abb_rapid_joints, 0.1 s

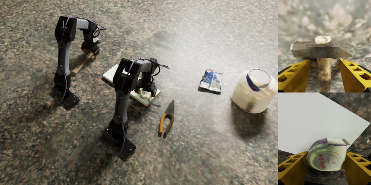R joints 16 108 72 -53 0 -10, 321 -135 37, 0 0 -100, 45 -90 0, 70. L joints 26 122 86 -54 0 10, 351 403 15, 0 0 -100, 28 -96 0, 64. Camera -401 -739 1172, 48 43 -77, 68 -74 0
T_ROB_R: MoveAbsJ [16.4,108.2,71.6,-53.3,-0.2,-10.1], vmax, fine, tool0;
T_ROB_R: g_MoveTo 70.3;
T_ROB_L: MoveAbsJ [26.2,121.6,85.7,-54.1,-0.1,9.8], vmax, fine, tool0;
T_ROB_L: g_MoveTo 64.1;

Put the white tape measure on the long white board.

T_ROB_R: MoveAbsJ [16.4,108.2,71.6,-53.2,-0.2,-10.0], vmax, fine, tool0;
T_ROB_R: g_MoveTo 29.9;
T_ROB_L: MoveAbsJ [26.2,121.6,85.6,-54.1,-0.1,9.8], vmax, fine, tool0;
T_ROB_L: g_MoveTo 63.8;
